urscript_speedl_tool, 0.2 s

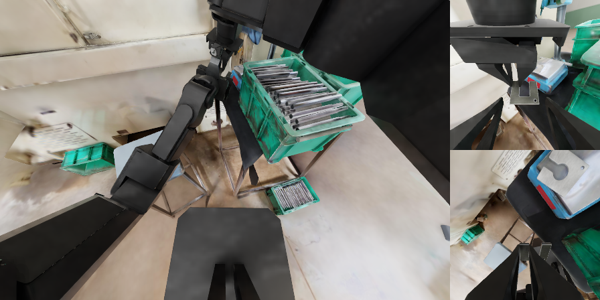R -11 247 501, -14 98 17, 90 20 -39, 14. L -15 257 451, 33 22 92, 91 20 -37, 67. Base. Camera 352, 0 86 50, 100 -1 0

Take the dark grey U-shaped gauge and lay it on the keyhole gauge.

speedl(in_tool([0.000, 0.000, 0.000, 0.00, 0.00, 0.00]), a=5) # right
rq_move(255) # right
speedl(in_tool([0.005, -0.004, 0.027, 0.01, 0.08, 0.00]), a=5) # left
rq_move(85) # left
set_base([0.000, 0.000, 0.00])
